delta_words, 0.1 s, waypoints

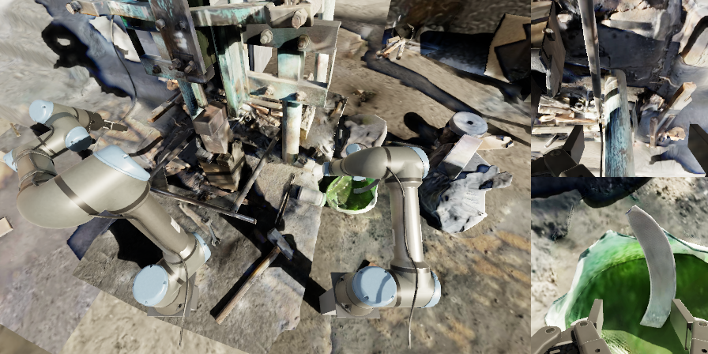R 601 1245 822, 48 88 3, -1 4 -100, 60. L -673 755 774, 21 80 57, -94 0 34, 88. Camera 1502, -1 84 55, 100 1 0

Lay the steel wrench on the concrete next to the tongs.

R up 1 tipaway 0 close 1 L left 120 near 100 tipaway 1 ccw 2 tipright 1
